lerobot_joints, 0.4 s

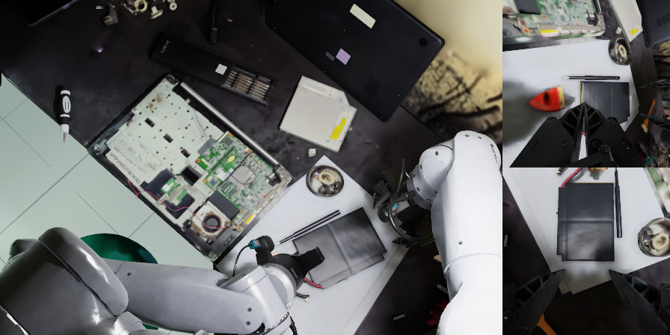R joints -17 -90 -21 -33 10 -37 70, 445 -6 39, -25 10 -96, 38 93 0, 68. L joints 98 -63 -40 -121 -81 -37 77, 283 64 38, 51 4 -86, 81 -34 47, 0. Camera 92 7 1102, 24 22 -95, 68 -74 0
{"right_j1.pos": -17.4, "right_j2.pos": -90.3, "right_j3.pos": -20.9, "right_j4.pos": -32.6, "right_j5.pos": 9.6, "right_j6.pos": -36.7, "right_j7.pos": 70.0, "right_grip.pos": 82, "left_j1.pos": 98.5, "left_j2.pos": -63.5, "left_j3.pos": -39.7, "left_j4.pos": -121.3, "left_j5.pos": -81.0, "left_j6.pos": -36.5, "left_j7.pos": 76.7, "left_grip.pos": 0}

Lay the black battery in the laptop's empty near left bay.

{"right_j1.pos": -18.7, "right_j2.pos": -91.7, "right_j3.pos": -21.2, "right_j4.pos": -29.9, "right_j5.pos": 9.1, "right_j6.pos": -37.8, "right_j7.pos": 69.1, "right_grip.pos": 82, "left_j1.pos": 99.6, "left_j2.pos": -62.9, "left_j3.pos": -39.7, "left_j4.pos": -120.5, "left_j5.pos": -81.6, "left_j6.pos": -37.1, "left_j7.pos": 74.8, "left_grip.pos": 0}
